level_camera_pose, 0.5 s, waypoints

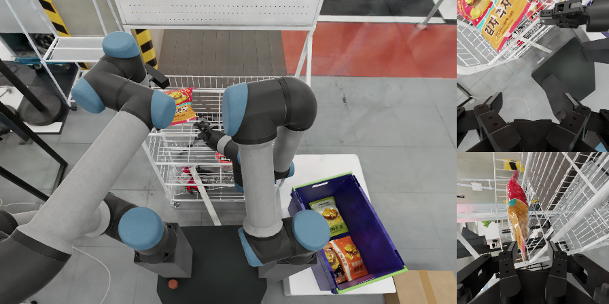R -101 916 613, -65 39 65, 27 92 -29, 46. L -243 720 521, 0 100 -2, 75 -1 -66, 85. Camera 1024, 1 87 49, 100 -2 0
R475729403435539565527592471046 L439680380500600498575499434085

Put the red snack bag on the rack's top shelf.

done
